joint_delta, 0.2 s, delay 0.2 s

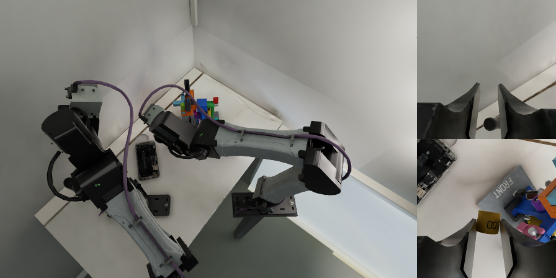R joints 70 75 54 -29 26 1, 183 71 145, 62 39 -69, 74 -59 33, 31. L joints 39 23 57 -51 5 34, 130 317 307, 79 53 -30, 34 -79 -50, 23. Camera -192 -8 837, 47 -2 -88, -2 -100 1

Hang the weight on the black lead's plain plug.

R522628605423571359484 L500500500500500500501
